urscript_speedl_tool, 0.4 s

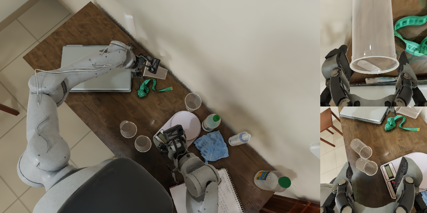R 14 1016 132, -52 51 69, 85 27 44, 84. L -68 1210 485, 48 87 10, -30 27 -91, 84. Camera 1251, 0 97 24, 100 0 0

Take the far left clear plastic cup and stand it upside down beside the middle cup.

speedl(in_tool([0.086, 0.065, -0.030, 0.15, 0.20, 0.17]), a=5) # right
rq_move(78) # right
speedl(in_tool([0.056, -0.008, -0.115, 0.00, 0.08, -0.04]), a=5) # left
rq_move(111) # left
